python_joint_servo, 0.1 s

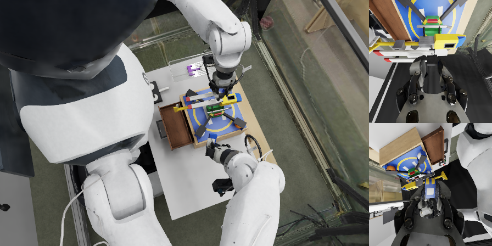R joints 69 -36 -79 -124 -164 35 -34, 270 -180 365, -16 53 -84, -91 26 33, 25. L joints 1 -65 -6 -96 -171 26 74, 380 -5 343, -2 -26 -97, 99 -10 0, 26. Camera 145 -257 1072, 8 25 -96, 95 -32 0
right.servo_j([1.207, -0.622, -1.371, -2.156, -2.868, 0.619, -0.597])
right.gripper.move(0.025)
left.servo_j([0.021, -1.133, -0.096, -1.677, -2.980, 0.461, 1.286])
left.gripper.move(0.026)

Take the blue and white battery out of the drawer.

right.servo_j([1.223, -0.585, -1.366, -2.095, -2.916, 0.742, -0.597])
right.gripper.move(0.000)
left.gripper.move(0.000)
